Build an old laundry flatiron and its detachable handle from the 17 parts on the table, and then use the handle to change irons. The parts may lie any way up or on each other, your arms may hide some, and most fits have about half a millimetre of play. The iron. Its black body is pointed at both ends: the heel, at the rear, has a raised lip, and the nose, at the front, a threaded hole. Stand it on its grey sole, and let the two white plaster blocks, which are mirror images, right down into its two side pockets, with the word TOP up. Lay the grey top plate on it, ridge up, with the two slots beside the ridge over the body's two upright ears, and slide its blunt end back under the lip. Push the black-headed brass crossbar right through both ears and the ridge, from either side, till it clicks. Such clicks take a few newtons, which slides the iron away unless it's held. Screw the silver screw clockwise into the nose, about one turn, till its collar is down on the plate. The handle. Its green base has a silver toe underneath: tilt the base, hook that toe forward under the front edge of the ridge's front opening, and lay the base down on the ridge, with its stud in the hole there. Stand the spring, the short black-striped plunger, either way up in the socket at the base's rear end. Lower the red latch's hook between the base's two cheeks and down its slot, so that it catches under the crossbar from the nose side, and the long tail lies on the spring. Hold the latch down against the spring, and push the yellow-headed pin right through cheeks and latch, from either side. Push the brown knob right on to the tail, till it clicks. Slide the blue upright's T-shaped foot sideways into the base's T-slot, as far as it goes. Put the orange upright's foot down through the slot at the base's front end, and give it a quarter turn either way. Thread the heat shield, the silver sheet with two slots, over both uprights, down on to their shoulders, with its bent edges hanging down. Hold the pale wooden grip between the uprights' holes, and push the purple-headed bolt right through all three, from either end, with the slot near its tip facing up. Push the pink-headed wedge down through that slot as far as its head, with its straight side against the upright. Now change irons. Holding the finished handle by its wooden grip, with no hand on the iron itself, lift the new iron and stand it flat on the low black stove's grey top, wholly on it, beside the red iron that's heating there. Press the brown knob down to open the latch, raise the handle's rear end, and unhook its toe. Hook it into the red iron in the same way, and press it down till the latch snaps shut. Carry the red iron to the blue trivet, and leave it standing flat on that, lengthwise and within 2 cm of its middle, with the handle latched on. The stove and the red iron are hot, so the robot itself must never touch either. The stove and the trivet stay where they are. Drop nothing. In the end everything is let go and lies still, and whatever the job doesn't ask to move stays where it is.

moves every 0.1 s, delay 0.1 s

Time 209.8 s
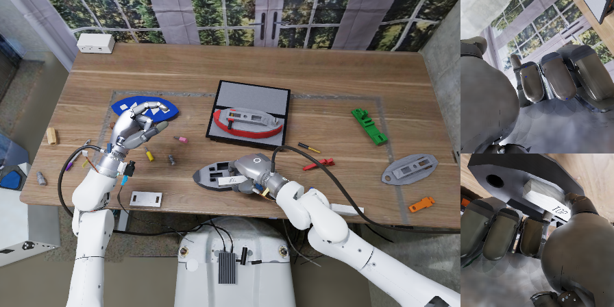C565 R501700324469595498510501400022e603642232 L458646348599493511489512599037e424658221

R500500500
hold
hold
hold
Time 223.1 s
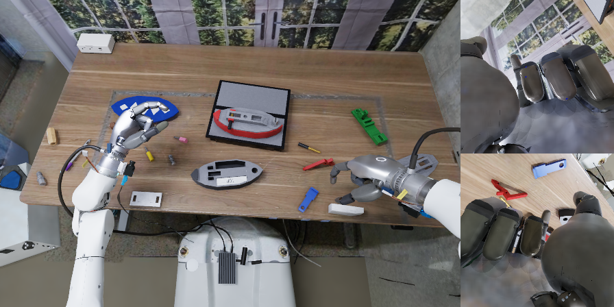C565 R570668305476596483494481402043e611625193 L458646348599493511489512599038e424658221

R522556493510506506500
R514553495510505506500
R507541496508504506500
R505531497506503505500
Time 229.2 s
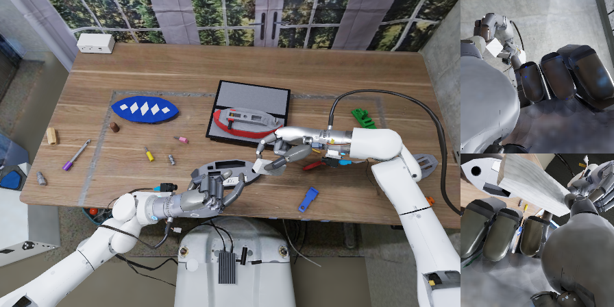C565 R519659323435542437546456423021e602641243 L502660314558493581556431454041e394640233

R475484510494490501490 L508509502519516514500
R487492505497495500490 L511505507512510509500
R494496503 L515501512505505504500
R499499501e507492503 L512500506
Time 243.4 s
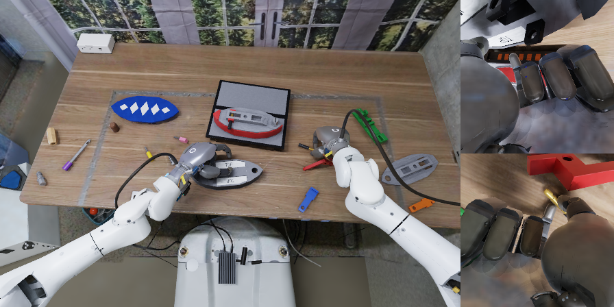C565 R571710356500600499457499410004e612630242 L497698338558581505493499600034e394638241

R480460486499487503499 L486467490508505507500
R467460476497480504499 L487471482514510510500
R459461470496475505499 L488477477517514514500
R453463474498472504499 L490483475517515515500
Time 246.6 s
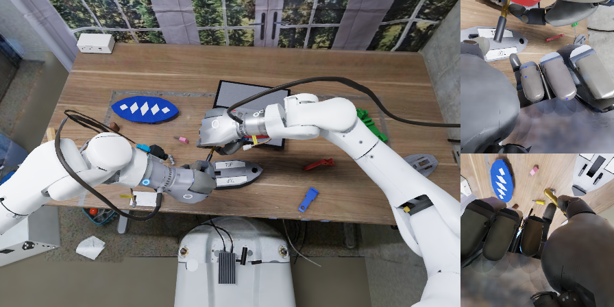C565 R487666336489596524590520460004e594626275 L481664319524556579589520459032e382613255

L502503504502499503500
L504507508503497507500
L508509509504496509493
L510509510505496509493e521510529
L508508510504498506493e511498521
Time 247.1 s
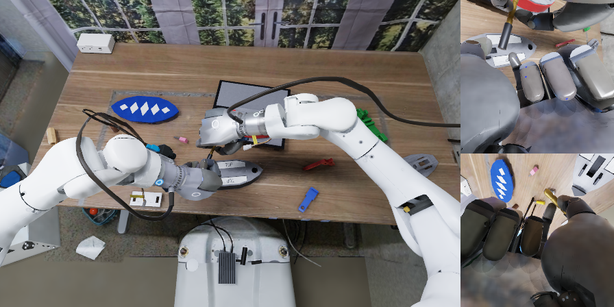C565 R487666336489596524589520460004e594626275 L482667323513554583589531466026e387617261

L504507510502500503495
L501504506
L501502501
L501500500500500500482
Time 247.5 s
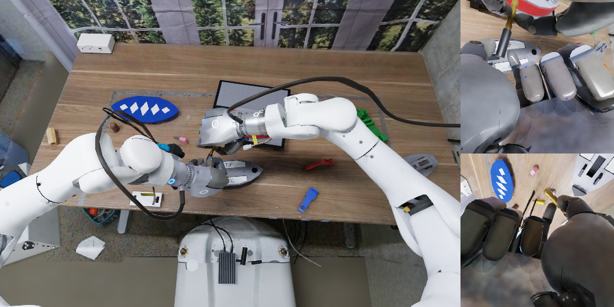C565 R487666336489596524589520460004e594626275 L483669325510553584588535467020e390617266

L500500501500500500482
L501499500500500500493
L501499500500500500493
L501499500500500500493
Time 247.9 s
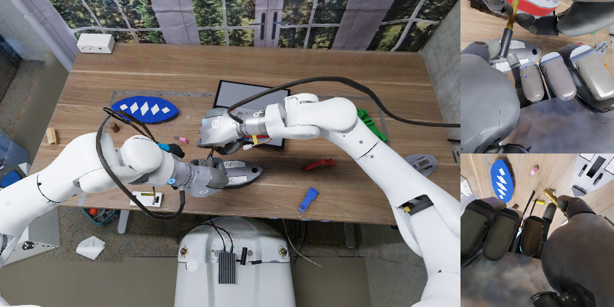C565 R487666336489596524590520460004e595626275 L483670325510553584588535467009e390617266

hold
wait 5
R500500500500500500523
R500500500500500500523
R500500499500500500513
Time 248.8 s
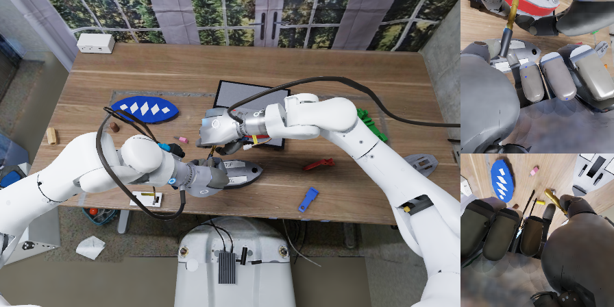C565 R487666336489596524589520460015e595626275 L484669325510553584588535467009e390617266

L498501500
L498501500
L498501500
L498501500
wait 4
R501490498 L492498494499500499493
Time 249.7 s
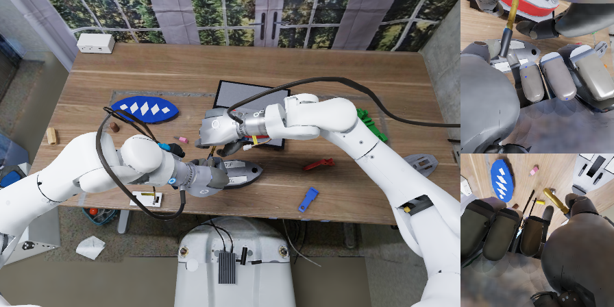C565 R487666336489596524589520460022e595626275 L484669325510553584588535467009e389616265

R502480496 L484495487497500497493
R504466500501502502500 L471490477496499496493
R506458504502503503500 L461487471495499495493e460440447
R511452519504506507500 L456493463494497494493e465424429
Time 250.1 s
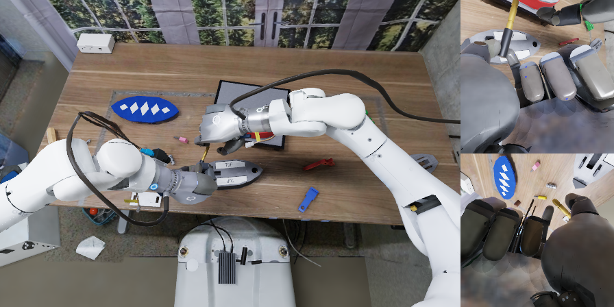C565 R488657334488597523589521458022e597624275 L476666318513557581589528465009e381609256

R513448531506509511500 L453500458493494493493
R516446538506511513505 L463519447492492492493e503552401
R515447536506510513505 L462530437490486488493e511567380
R516448536506510513505 L459549432487476486493e518560364
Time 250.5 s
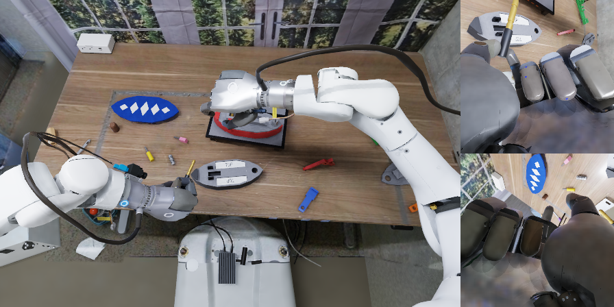C565 R493637346477592532579537451024e602620273 L469667307518559579591520464009e375603235

R517448537505511514500 L457566428485469486493e525546356
R517448537505511514505 L470568451484465486493e528541388
R517448537505511513500 L490561475485465487493e530540428
R518449536506511514500 L510535496491479492493
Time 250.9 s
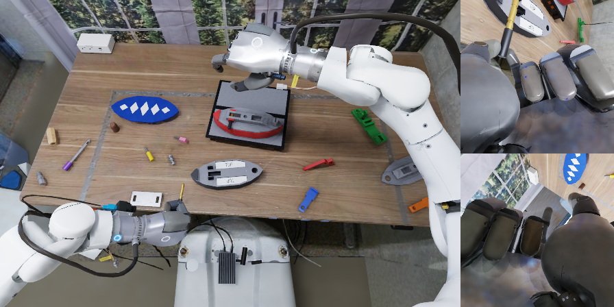C565 R499616360466584543562554443030e604619272 L463684295505567575600500493009e381621207

R519448536506511515500 L522510513498492494493
R525451535505513515500 L513503510500496497493
R530453534505514516500 L505501504
R537458530506516518500 L502500501
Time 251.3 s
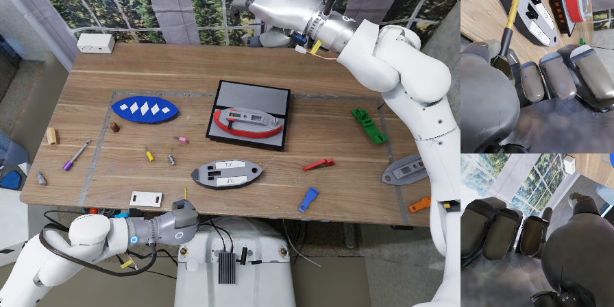C565 R508595374458572556538570439030e604620271 L468690297498570572600494508009e387629203

R542463527506517519500
R549472522505518519500
R554477519504518520500
R558484514504518520500
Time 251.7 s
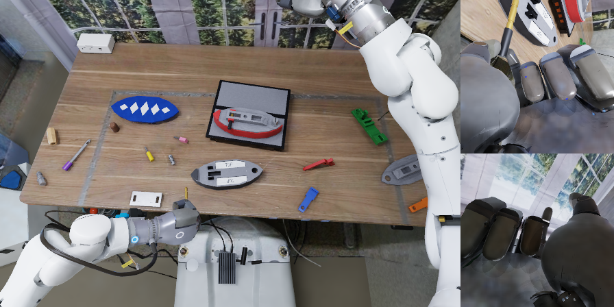C565 R526580385457554572503580441030e603627266 L468690297499570572600494508009e387629204

R560489511504519520500
R562496507503519519500
R562500504502518519500
R563503502502518519500
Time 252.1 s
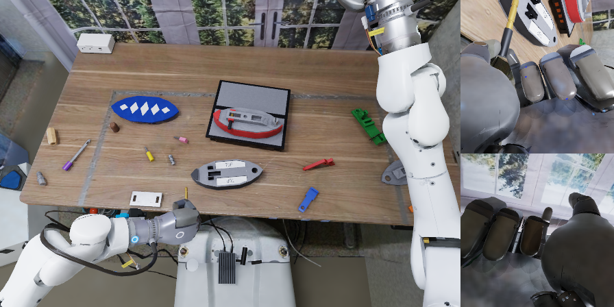C565 R551576390465539585465579449030e599637258 L468690297499570572600494508009e387629204

R563505501502517518500
R563508499502517517500
R564509498502517517500
R562511497502516517500
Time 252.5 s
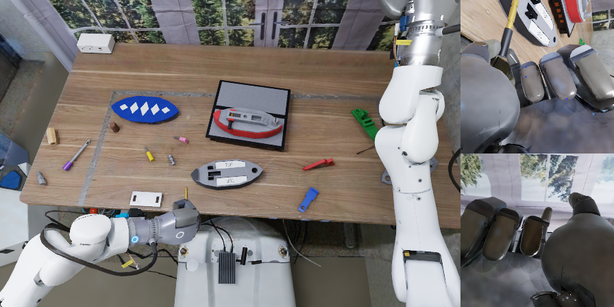C565 R577577390478529593435567464030e592644253 L468690297499570572600494508009e387629204

R562513496501516516500
R563516495501517516500
R563516494501517516500
R562517494501516517500
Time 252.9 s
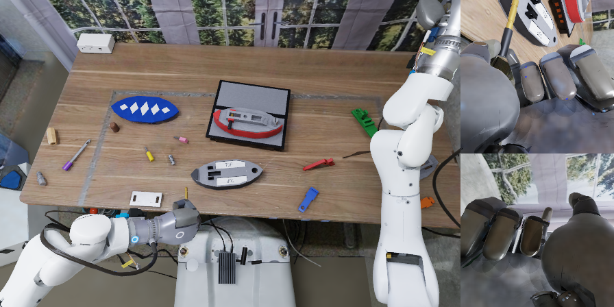C565 R602583388495524597415550483030e585649253 L468690297499570572600494508009e387629204

R562515493501516516500
R561518492500516517506
R561519491500517517506
R559521490500518517505
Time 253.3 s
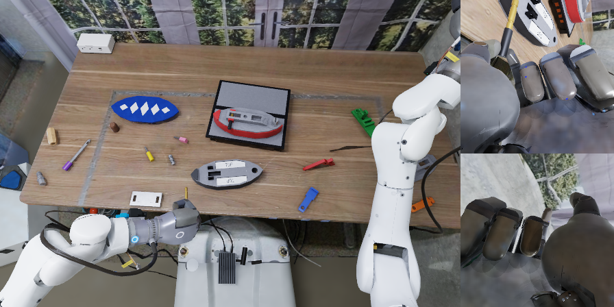C565 R627591385512525596404529504034e578649257 L468690297499570572600494508009e387629204

R557523489500518517500
R554526488499518518505
R553529487498518518500
R549533485497518518505
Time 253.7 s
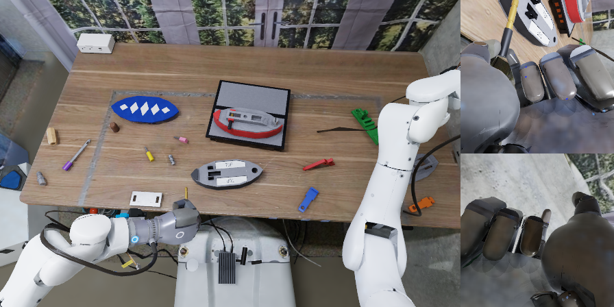C565 R650602380529532590404505529039e572646267 L468690297499570572600494508009e387629204

R546537482496518519500
R538543480495518519505
R531546479494518519500
R518552478492516519506
